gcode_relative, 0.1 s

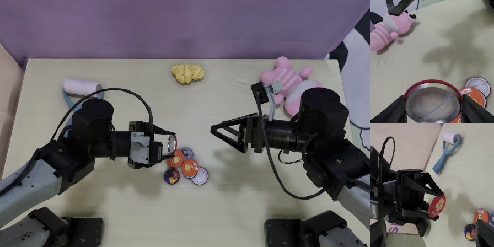R 223 -84 219, 22 93 -31, 38 -37 -85, 80. L 202 35 150, 10 -90 -42, -96 3 -28, 49. Camera 63 -12 744, 30 1 -95, 1 -100 -1

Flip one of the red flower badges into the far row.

T1 G91 G1 X-2.0 Y4.8 Z-4.0 A1.3 B1.2 C0.8 S79.8
T2 G91 G1 X0.2 Y0.8 Z2.3 A-1.5 B0.5 C-0.2 S44.6
